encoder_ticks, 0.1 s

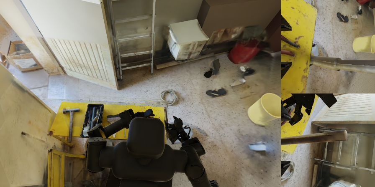R joints 45 -27 -5 -147 -16 34 7, 349 -192 221, 84 37 -41, 44 -90 9, 70. L joints -25 24 -61 -91 15 28 -26, 411 -88 56, 21 -76 -61, -97 -22 -7, 57. Camera -122 15 1332, 53 2 -85, 6 -100 1
2557,1741,1986,373,1861,2433,2132,70,1760,2323,1351,1018,2221,2369,1747,57

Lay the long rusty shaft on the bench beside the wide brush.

2574,1722,1985,427,1881,2342,2168,60,1830,2315,1379,1030,2239,2258,1791,60
